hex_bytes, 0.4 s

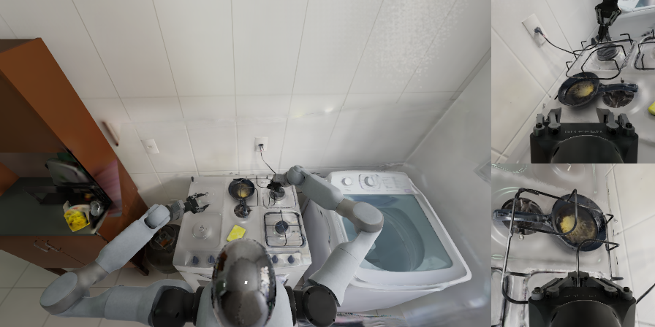R 132 1000 763, -42 82 39, 1 -42 91, 5. L -216 930 629, 57 50 65, 49 43 -76, 59. Camera 1136, 0 72 70, 100 0 0

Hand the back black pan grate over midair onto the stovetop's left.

BA06F69158007FF7F6FFF9137E899B6937929F29AF
